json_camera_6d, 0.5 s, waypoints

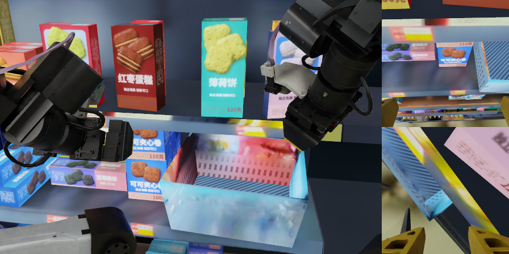R 189 10 587, -7 57 82, 70 -56 45, 39. L -162 27 602, 19 18 97, 98 3 -20, 94. Camera 479, -1 -93 -38
{"right": {"position": [0.189, 0.010, 0.587], "rotation": [-0.708, -0.606, 0.361, 0.702, -0.556, 0.445], "gripper": 0.039}, "left": {"position": [-0.162, 0.027, 0.602], "rotation": [0.064, -0.984, 0.169, 0.979, 0.029, -0.200], "gripper": 0.094}}

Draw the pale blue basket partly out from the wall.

{"right": {"position": [0.071, 0.102, 0.643], "rotation": [-0.968, -0.094, 0.232, 0.234, -0.670, 0.704], "gripper": 0.038}, "left": {"position": [-0.162, 0.027, 0.602], "rotation": [0.064, -0.984, 0.169, 0.979, 0.029, -0.200], "gripper": 0.094}}
